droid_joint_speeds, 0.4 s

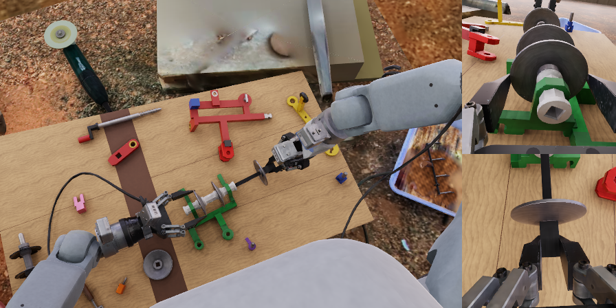R joints 23 38 -114 92 37 11 -18, 358 -193 174, 4 53 -84, 99 12 12, 17. L joints 42 -53 37 -60 -43 -34 53, 335 8 172, 7 -98 -17, -99 -9 12, 72. Camera 101 9 1213, 30 -11 -95, -35 -94 0

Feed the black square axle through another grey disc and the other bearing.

[0.00, 0.06, 0.02, 0.02, 0.05, -0.06, -0.01, 1.00, 0.00, 0.00, 0.00, 0.00, 0.00, 0.00, 0.00, 0.69]
